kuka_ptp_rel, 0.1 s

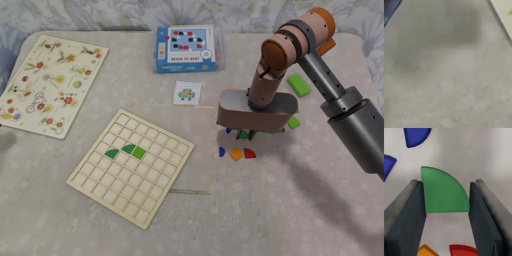R joints 148 -82 -134 -69 43 108 44, 485 -184 12, 1 0 -100, -9 -100 0, 24. L joints -116 -100 89 -107 14 133 -36, 445 419 91, -1 1 -100, 67 -74 -1, 78. Camera 234 -78 582, 42 4 -91, 3 -100 -3

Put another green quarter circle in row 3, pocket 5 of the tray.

R: PTP_REL {A1 0.38, A2 -0.25, A3 0.23, A4 -0.41, A5 0.12, A6 0.85, A7 0.43}
R: GRIP(20.1)
